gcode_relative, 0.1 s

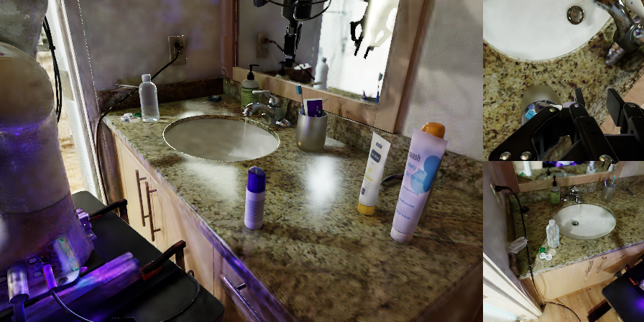R 670 -36 241, 13 16 -98, 88 44 19, 30. Camera -98 -572 379, 66 61 -44, 69 -73 1

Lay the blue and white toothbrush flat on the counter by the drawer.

G91 G1 X-6.9 Y-18.6 Z1.3 A4.2 B2.1 C-4.3 S30.0
